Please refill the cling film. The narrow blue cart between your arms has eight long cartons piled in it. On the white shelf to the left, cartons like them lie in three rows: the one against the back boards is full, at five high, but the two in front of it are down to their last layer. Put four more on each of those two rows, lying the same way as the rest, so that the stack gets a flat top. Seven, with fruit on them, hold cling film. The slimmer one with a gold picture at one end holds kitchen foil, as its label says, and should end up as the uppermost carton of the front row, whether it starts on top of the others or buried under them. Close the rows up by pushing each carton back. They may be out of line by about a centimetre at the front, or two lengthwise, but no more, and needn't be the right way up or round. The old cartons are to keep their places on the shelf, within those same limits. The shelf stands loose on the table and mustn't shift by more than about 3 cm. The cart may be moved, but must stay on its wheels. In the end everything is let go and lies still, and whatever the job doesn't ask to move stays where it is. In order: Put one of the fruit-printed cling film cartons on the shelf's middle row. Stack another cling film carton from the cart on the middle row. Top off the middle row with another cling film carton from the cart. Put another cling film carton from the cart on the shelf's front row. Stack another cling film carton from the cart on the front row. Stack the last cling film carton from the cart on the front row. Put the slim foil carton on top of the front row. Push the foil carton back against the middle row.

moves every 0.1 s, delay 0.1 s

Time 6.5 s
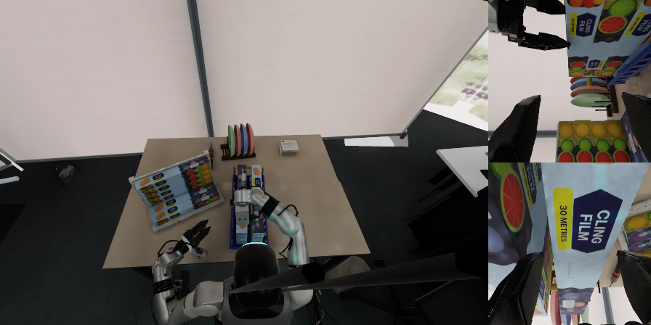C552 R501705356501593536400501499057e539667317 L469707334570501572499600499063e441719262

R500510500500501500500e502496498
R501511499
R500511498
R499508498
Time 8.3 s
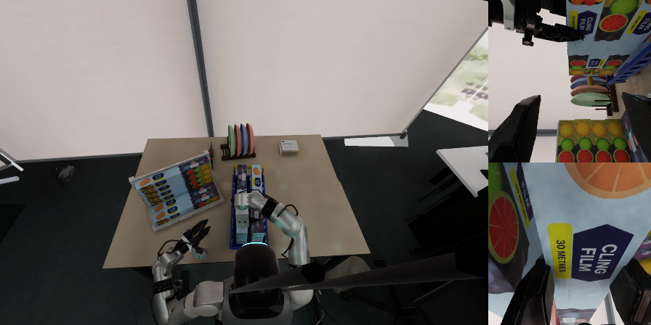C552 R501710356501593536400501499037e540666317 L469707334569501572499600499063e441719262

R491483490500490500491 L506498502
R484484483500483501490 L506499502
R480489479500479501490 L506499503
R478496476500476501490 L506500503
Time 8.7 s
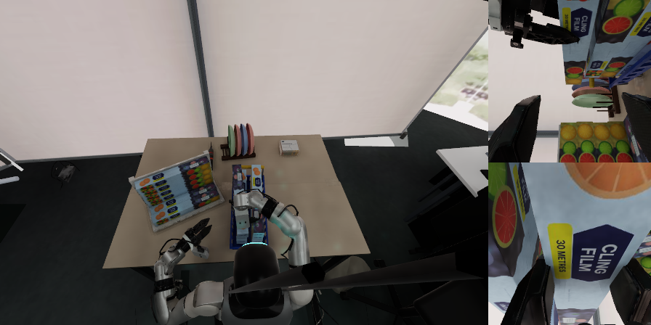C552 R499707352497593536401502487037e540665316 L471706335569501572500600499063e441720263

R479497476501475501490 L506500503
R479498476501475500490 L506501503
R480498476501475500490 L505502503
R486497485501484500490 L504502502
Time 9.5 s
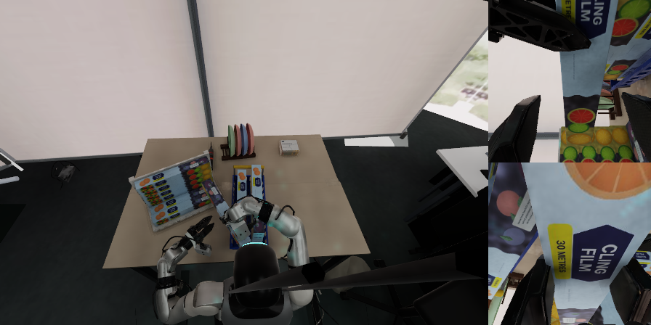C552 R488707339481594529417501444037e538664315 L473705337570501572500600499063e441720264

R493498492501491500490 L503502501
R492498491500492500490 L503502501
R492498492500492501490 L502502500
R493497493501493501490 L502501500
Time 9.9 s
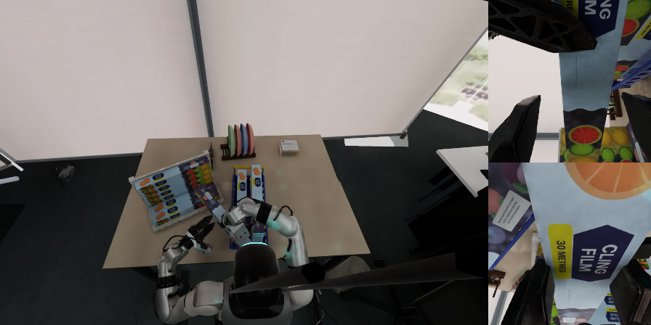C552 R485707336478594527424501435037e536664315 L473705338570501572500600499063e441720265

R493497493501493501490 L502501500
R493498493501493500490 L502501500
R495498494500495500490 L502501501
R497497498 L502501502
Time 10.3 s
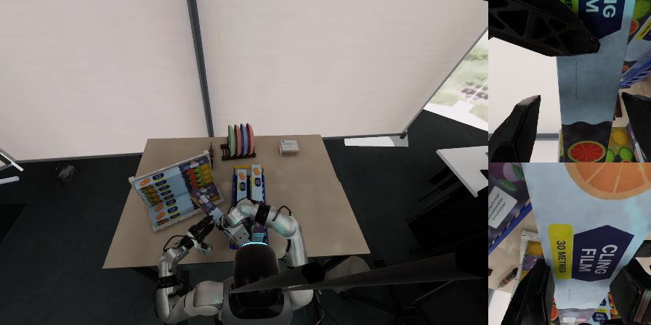C552 R483707334476594525429501430037e535664315 L474705338570501572499600499063e441720265

R499497499 L501501501
R499497499
R499497499
R499497499
R499498499
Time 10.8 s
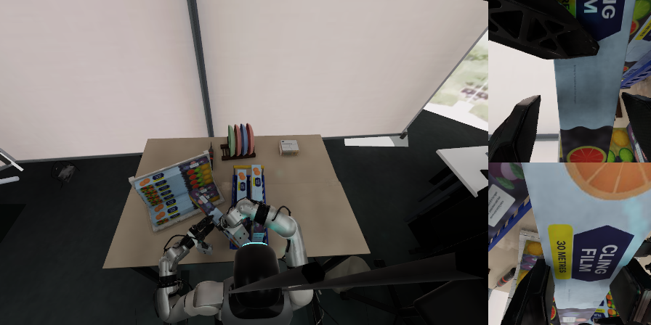C552 R483707333476594525430501429037e535664315 L474705338570501572499600499063e441721265

hold
hold
hold
L500501500500500500465
L500503500500500500465
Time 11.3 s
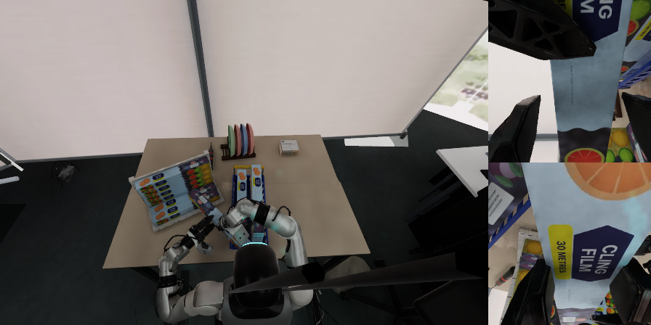C552 R483706333475593525430501429037e535664315 L474705338570501572499600499056e441721265

L500502500500500500479
L499501500500500499489
L499501500500500499489
L499501501500500499489
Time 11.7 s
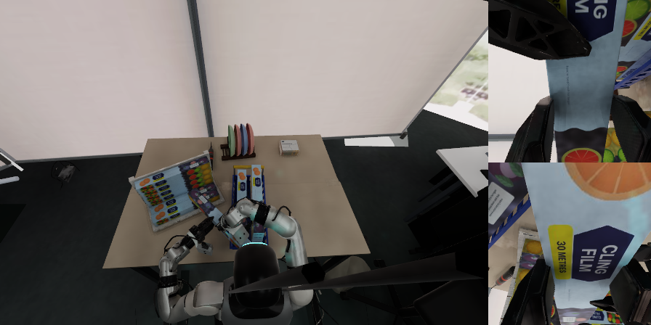C552 R483706333475593525430501429037e535664315 L474706338570501572499600499040e441721265

hold
hold
hold
hold
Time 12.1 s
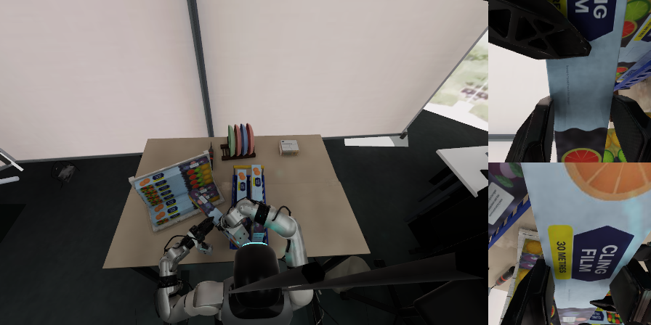C552 R483706333475593525430501429037e535664315 L474706338570501572500600500040e441721265

R500500500500500500520
R500500500500500500520
R500500500500500500512
L500496499
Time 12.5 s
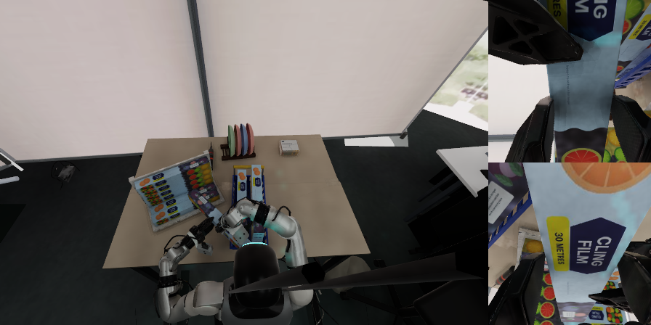C552 R483706333475593526430501429055e535664315 L474707338570502572498600498040e441721265

L500496499
L500496499
L500497499
R503486497 L500498499
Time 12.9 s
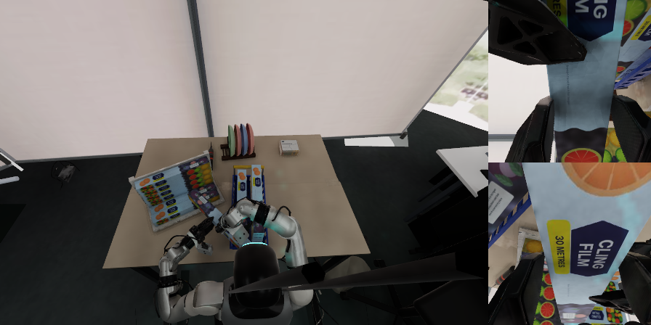C552 R483706333475593526430501429055e535663314 L474707338570501572499600499040e441721265

R505471495
R507462491
R506475493
R510488500498503500500 L492496506500492501490
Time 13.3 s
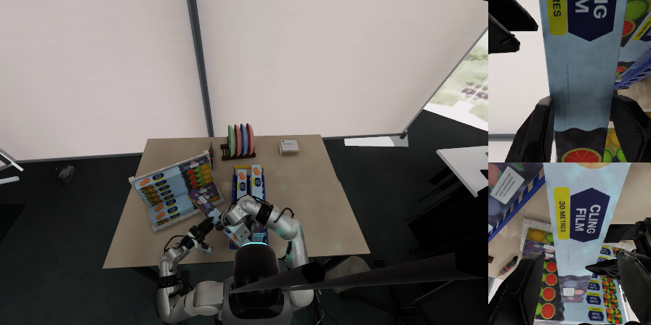C552 R484696332474593527430501428055e535659312 L474706338570501572500600499040e442721265

R514496507498507500500 L484493512500484501490
R520496512499512499500 L477492516500478501490
R523496514499515499500 L474493518500476502490
R525495515499516499500 L473495518500475502490
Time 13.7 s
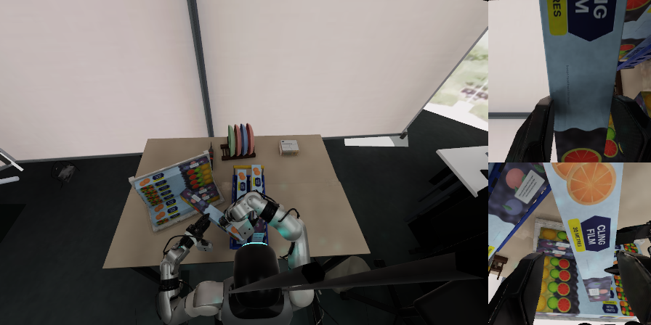C552 R489693335476593529423500436055e538657311 L469704342556500583500600499039e443723264

R525495515498516499500 L473497518499475502490
R525495515498516499500 L474499518499475502490
R525494516499517500500 L475501518500475503490
R526494517499517500500 L476507518500476502490
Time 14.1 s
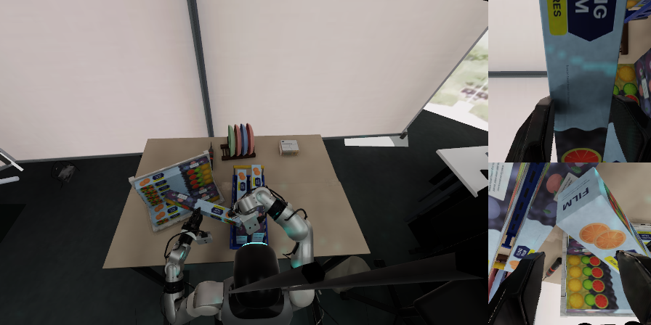C552 R498690341483593532412500452055e542656311 L459702347529501596500600499039e446726264

R526494516499517500500 L477511518499476503490
R525497516499517500500 L478516518499476503490
R525501516499517499500 L479519518499476503490
R524508516499517499500e506497497 L480526518499476503490
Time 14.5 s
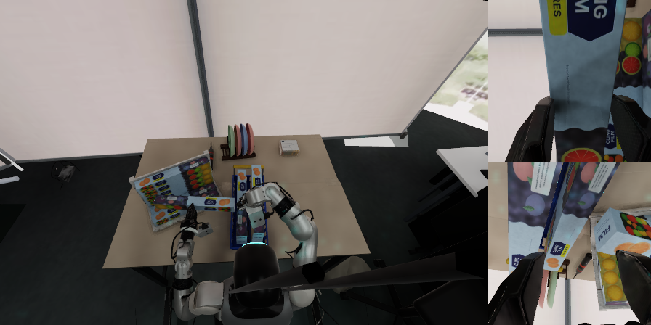C552 R506688347489593536404500471055e546656310 L451706353501501600500600499039e452730268

R524513515499517500500e507498497 L480531519499476503490
R517512510499511500500 L489522513499484504490
R513516507499509499500 L493520510499487505490
R511518507499508498500 L495517510500489504490
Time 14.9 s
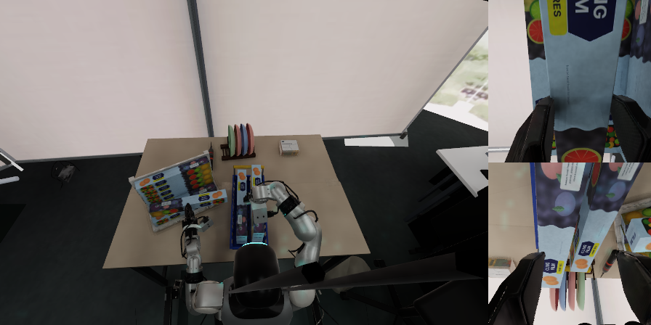C552 R513690352495593536401499487055e549655310 L443716358476503597500600497039e460734272

R512519507499508498500 L495519511500489503490
R510516506499507498500 L497515509501491504490
R507511504500505498500 L500509506501495504490
R505509503500503499500 L502506506501496503490
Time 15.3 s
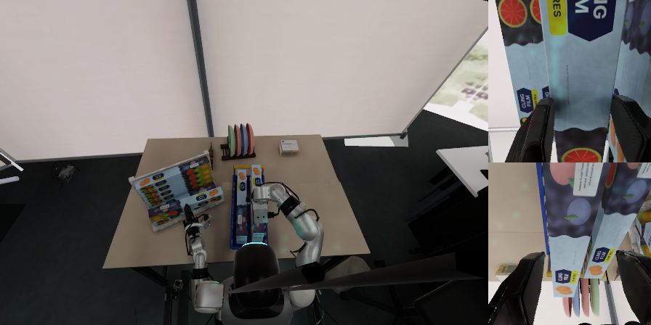C552 R516695354498593536400500496055e550656310 L440723360463503593500600496039e464736275

R505509502 L503503506501497503490
R505509502500502499500 L504503507501497503490
R504508502500502498500 L504503506500497503490
R504508502499503498500 L505502506501497503490
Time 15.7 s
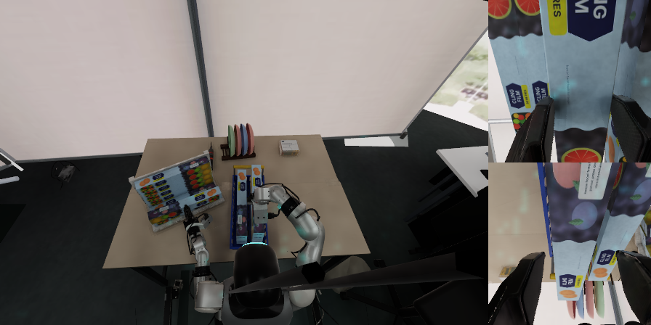C552 R517697354499593537400500498055e551657310 L438726361457503590500600496039e466736276

R504508502499503499500 L505502506501498503490
R503508501 L505501506501498503490
R502506500 L507498505501500503490
R503504500 L508495504501501503490
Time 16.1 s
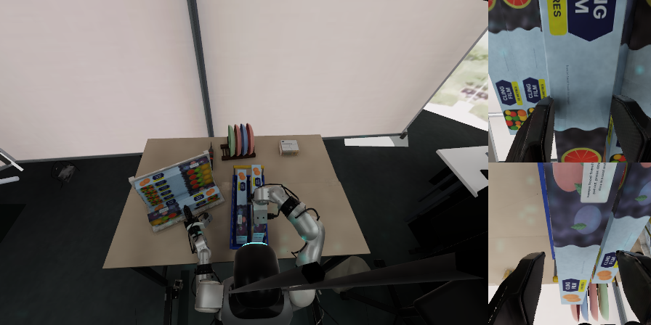C552 R517699355500593536400500500055e551657311 L437729362453504588500600495039e467736278

R502503500 L509493504501502503490
R502503500 L509493504501502503490
R502502500 L509493504501502503490
L509493504501502503490
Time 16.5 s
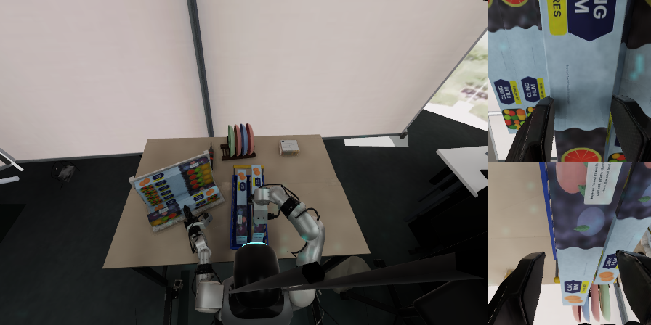C552 R518700355501593536400500501055e552657311 L437729362452504588499600495039e468736278

L507495504501502502490
L505496502
L502497501
L502498500
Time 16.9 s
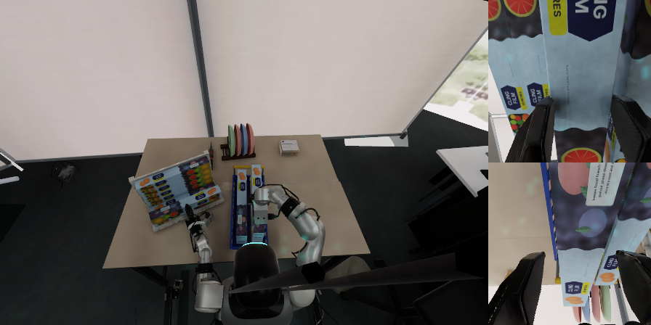C552 R518700355501593536400501501055e552657311 L439728363454502589497600496039e468736278

hold
hold
hold
hold
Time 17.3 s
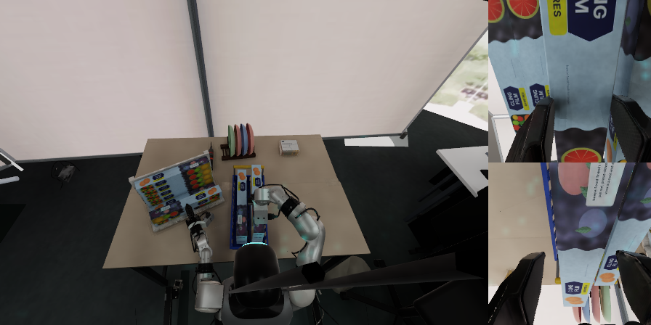C552 R518700355501593536400501501055e552657311 L439727363454502589497600496039e468736278

R499507501 L499505501
R499514501 L498508502501500499490
R500516501 L498510502
R500513500 L497510502
R500509500 L496508501500500498490
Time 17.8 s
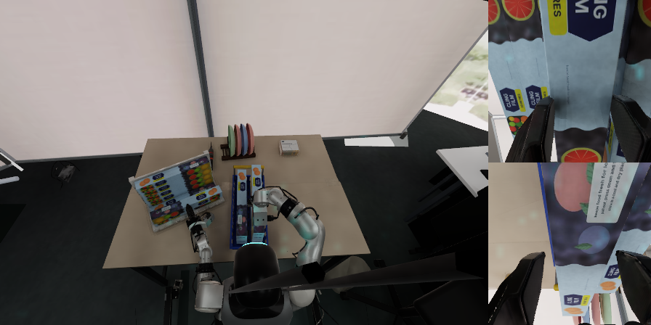C552 R518704355501594535400501501055e552658311 L439729364455501589497600497039e468736278

R499508500 L496507501
R500508501 L497506501
R500508501 L496506501
R500507501 L496506501501500499490
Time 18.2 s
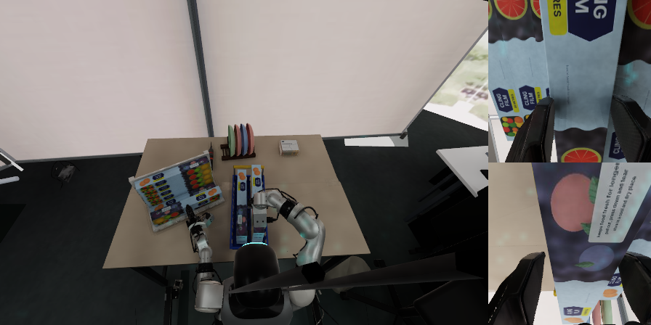C552 R518708355501594535400501501055e553659312 L439731364455502589499600497039e468736279

R500505500 L497505501
R500502500 L497503500
L497501500
L497501500
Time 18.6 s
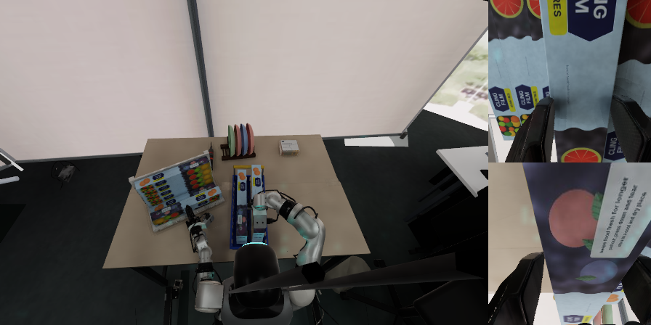C552 R518710355501593536400501501055e553659312 L438732364455501589499600498039e468736279

L498501500
L497501500
L498501499
L499501500
hold
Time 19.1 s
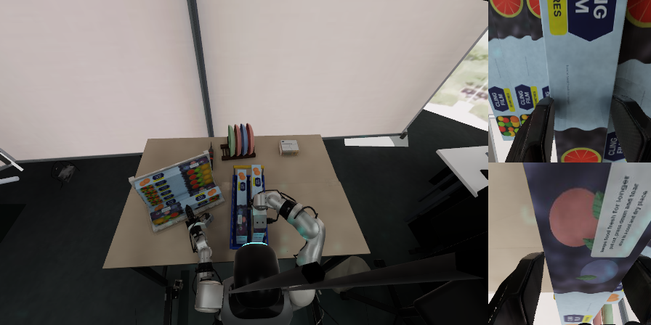C552 R518710355501593536400501501055e553659312 L438732364455501589499600498039e468736279

hold
R499499500500500500472 L500500500499500500524
R499500500500500500472 L500500500499500500524
R500500500500500500485 L500501500499500500515
R499500500500500500489
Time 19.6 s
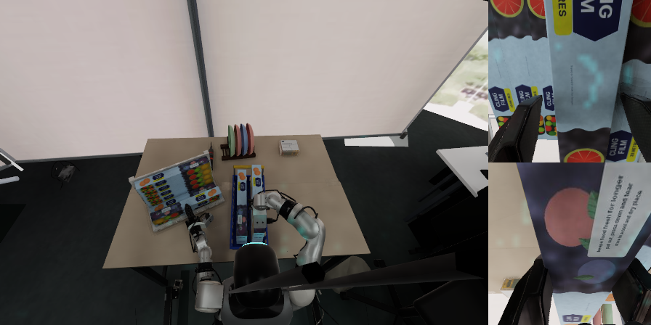C552 R518710355501593536400501501038e553659312 L438732365455501589499600498061e468736279

R499500500500500500490
R500500500500500500490
R499500500500500500491
L504500491
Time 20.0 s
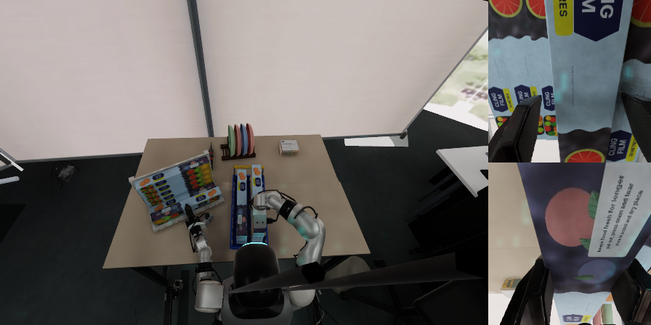C552 R518710355501593536400501501037e553659312 L438732365455502589499600498061e468736278

L508500483
L509495483
L509490488
R500495500 L505481495496500497500
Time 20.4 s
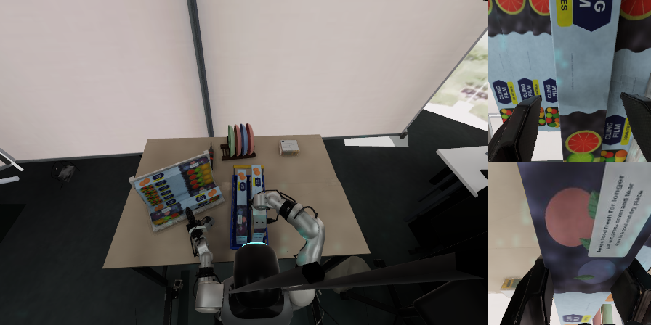C552 R518710355501593536400501501037e553659312 L440732360455502589499600497061e468737275

R499492500 L501477500491500495500
R496488498500496500490 L496482511489500494500
R491486495500493501490 L492493518488500494500
R489488493500491501490 L486504525491500496500
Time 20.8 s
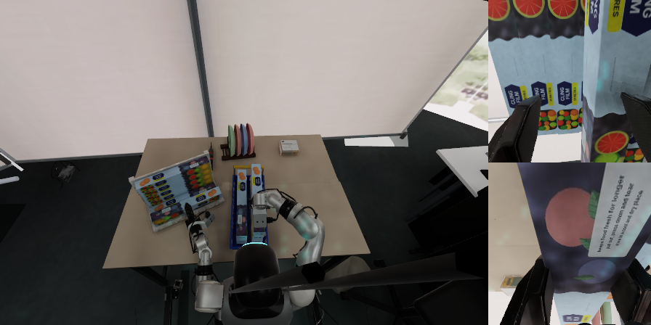C552 R517708355501593536400502499037e552659312 L440724362455512589504599489061e466736279

R488492493500490501490 L483510529494500497500
R488495493500490501490 L483512529496500498500
R488495493501490500490 L485509526498499498500
R488496493502490500490 L488508520
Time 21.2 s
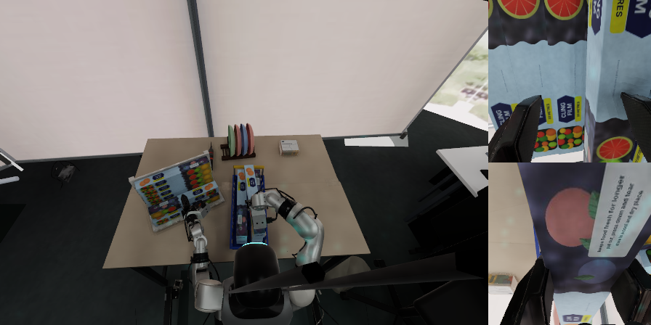C552 R514706352497594534401501488037e551658312 L434724372455517588506599484061e463732288

R489497493501490500490 L490506516
R489498493501489500490 L493505509
R488498493501489500490 L496504504
R489498494501490500490 L504498490502500501500
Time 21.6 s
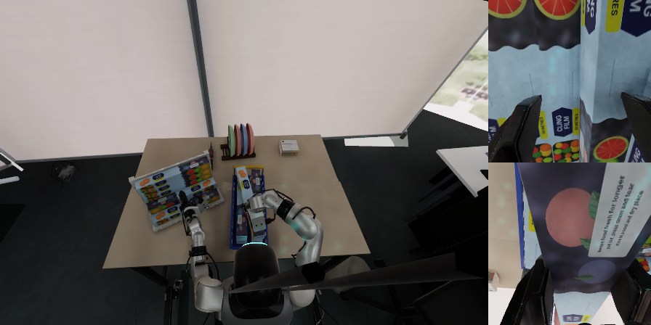C552 R510705350492594534403501476037e550658312 L431725376455518587507598483061e462730292

R489499493501490500490 L510495479505500502500
R489498493501490500490 L515490475506508501500
R489498493501490500490 L517485479506516501500
R489499492500489500490 L522484481504522499500
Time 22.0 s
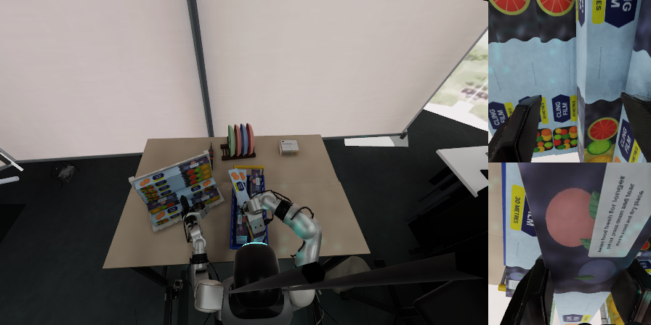C552 R506706347488594533406501465037e549658312 L434725369458515590504599486061e462733285

R489498493501490500490 L525484481504523498500
R489498494501490500490 L528483479504523498500
R489499494500490500490 L528483478504523498500
R490499494500490501490 L529483478504523498500
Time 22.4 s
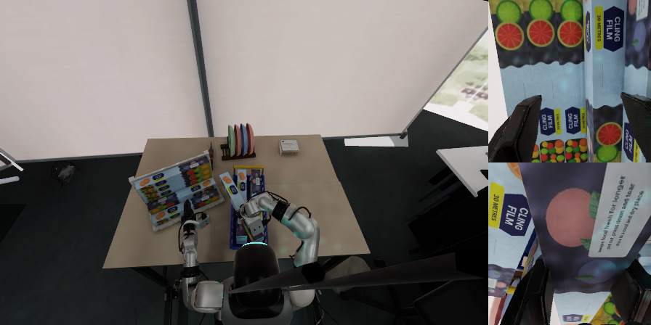C552 R502706344485594532411501454037e548658312 L443721362484512598501599488061e455732274

R490499494500491501490 L528483478504523497500
R490498494501491501490 L528484477504523497500
R489499493501490500490 L527484476503522497500
R490499494501490500490 L527484476503522498500
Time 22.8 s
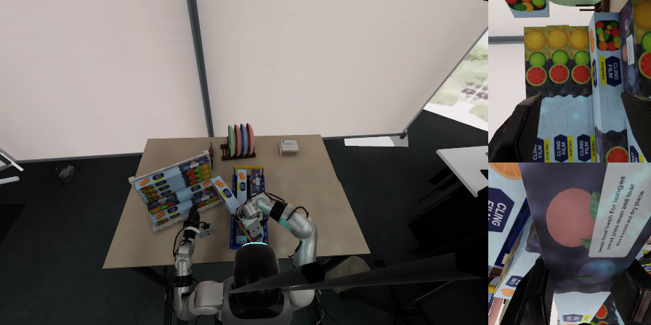C552 R499706342481594529417500444037e546658312 L454716355512509599499600491061e450729267

R490499494500490500490 L526483476504522498500
R490498495500491501490 L525484475503522497500
R490499494500491501490e496506504 L525484475503522497500
R491499495501492501490 L524484475503522497500
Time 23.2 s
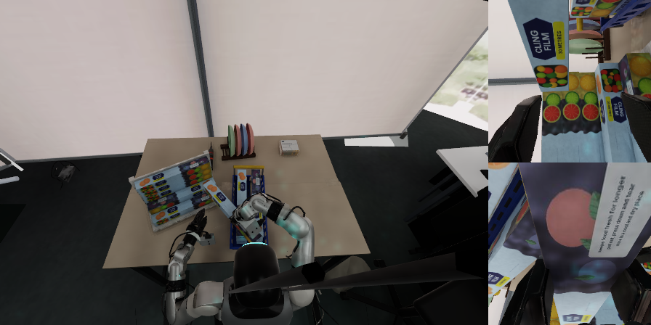C552 R495706339477594526425500434037e544659313 L465711347539506592497600494061e446725263

R492498495501492500490 L524485475503522497500
R495497498501495500490 L523488482502519497500
R498498499 L521489489501515497500
R500498500 L519492495500511497500
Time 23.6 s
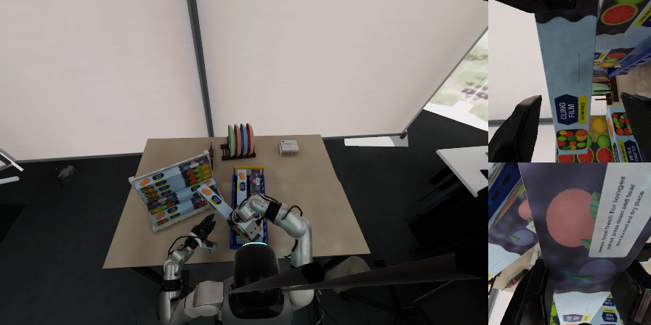C552 R493706338475594525430500429037e542661314 L475707340562503578497600499061e442722263

L514495497499508497500
L509497502499504498500
L506498505
L504500507
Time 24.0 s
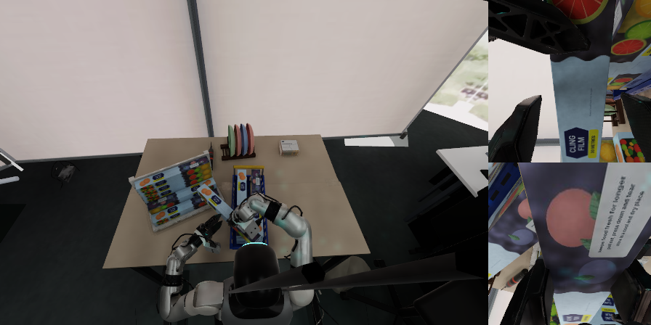C552 R493706338475594525430500428037e542661314 L482705340570501572498600500061e441721267

L503501507
L502501507
L502500507
L502500507499499498500
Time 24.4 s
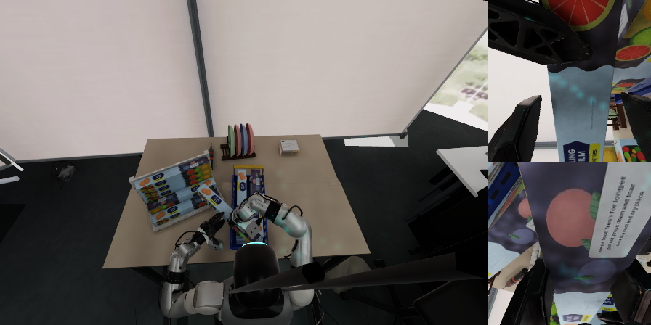C552 R493706338475594525430500428037e542661314 L484705342570502571498600500061e442722269

L500500505
L497500503
L495501502
L495500502
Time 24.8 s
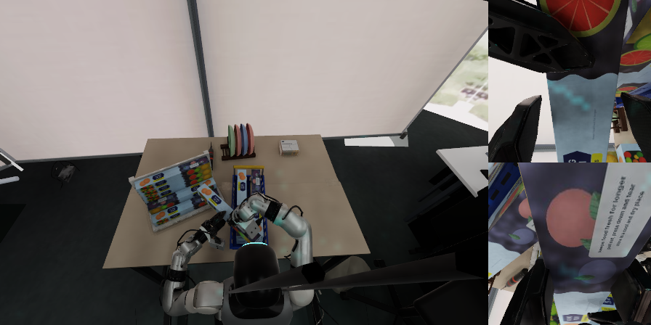C552 R493706338475594525430500428037e543661314 L486705342571501571498600500061e442722271

L495500502
L495500502
L495500502
L496499502
L498499501
hold
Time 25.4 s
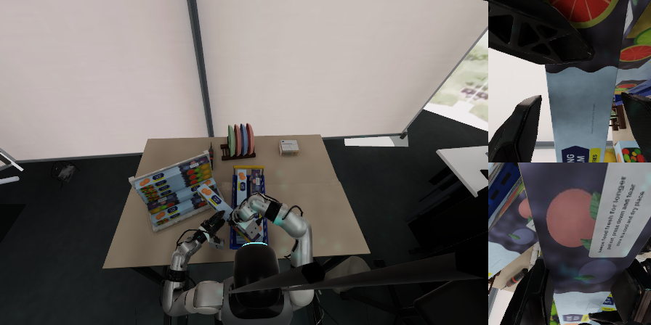C552 R493706338475594525430500428037e543661314 L485705343570501572499600499061e442722270

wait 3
L499500499
L498500498
L499499498
hold
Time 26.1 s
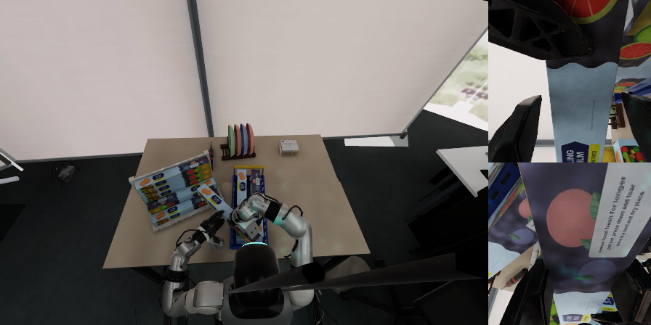C552 R493706338475594525430500428038e543661314 L484705343569501572500600499061e442722270

hold
hold
hold
L500500499500501501466
L499500500500501501466
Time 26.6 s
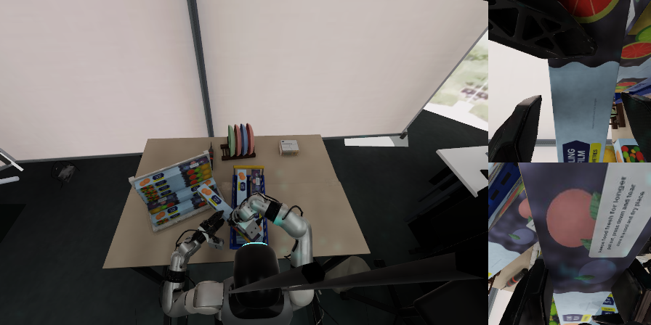C552 R493706338475594525430500428038e543661314 L484704343569501572500600499054e442722270

L499500501500500500480
L499500501500500500489
L499499501500500500489
L499500501500500500489
hold
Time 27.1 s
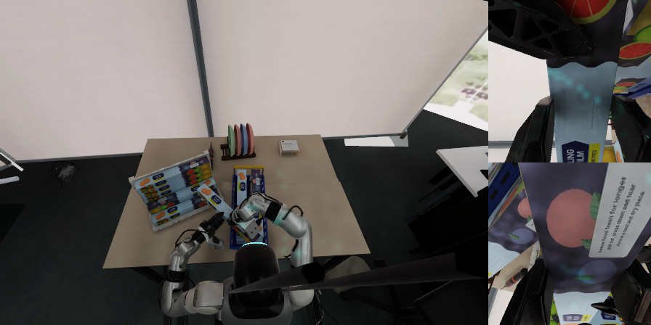C552 R493706338474594524430499428038e543660314 L484705343570502572499600499039e442722270

hold
hold
R500500500500500500519
R500500500500500500519
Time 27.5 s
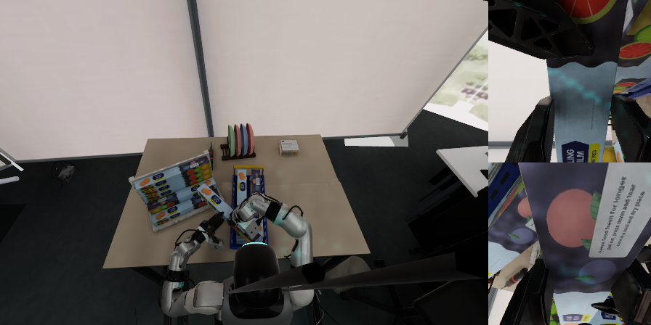C552 R493705338474593524430499428041e543660314 L484705343570502572499600499039e442722270

R500501500500500500512
L501498500
L501498500
hold
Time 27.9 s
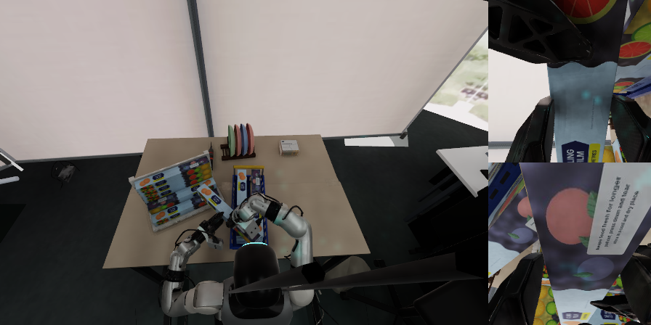C552 R493705338474593525430500428055e543660314 L484705343570502572499600498039e442722270

hold
R503486498
R505471495
R507461492
R506473494
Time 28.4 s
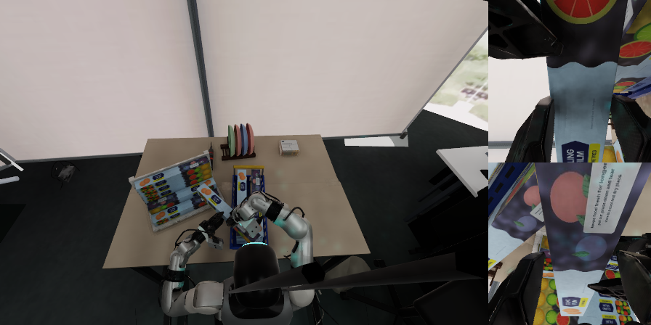C552 R493699337474593526431501428055e542658312 L484705343570502572499600499039e442722270

R506488502498506500500 L489500506500493500490
R506498509498512500500 L478499512500486500490
R505500513499515500500 L467499517500480500490
R505500515499517501500 L462498520501477500490
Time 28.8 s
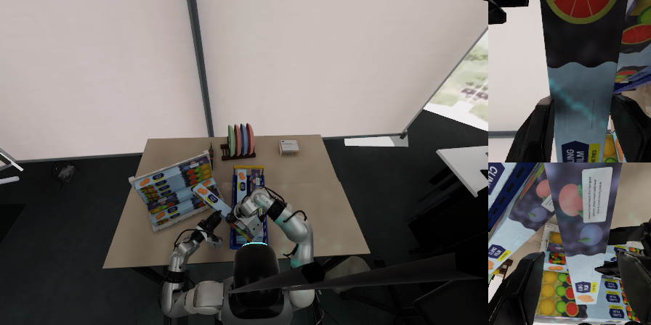C552 R495694338477593527425501434055e541655309 L480704345563502578499600499039e442722269

R505500515499517501500 L461500521500476500490
R506500516499518501500 L460500521500475500490
R505501516500517501500 L461503520500475500490
R505502516500517501500 L461503521500475501490
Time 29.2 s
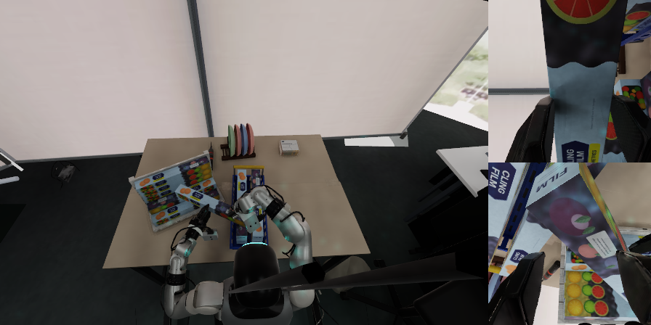C552 R497694343482593531414501449055e539655309 L466704352539501592500600499039e444724269

R505504515500517500500 L462506521500475501490
R506505515500518501500 L465510521499476501490
R506508516500518501500 L465516522498475500490
R506510516499518501500e499509507 L465517522498475501490
